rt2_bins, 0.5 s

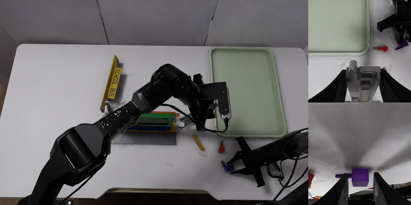R 163 -273 16, -21 61 -77, -94 -34 -2, 27. L 301 -164 206, -1 -55 -84, -100 -1 1, 36. Camera 32 2 929, 37 0 -93, 2 -100 1

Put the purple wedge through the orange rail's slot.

0 130 126 147 126 127 128 255 128 128 128 128 128 128 255
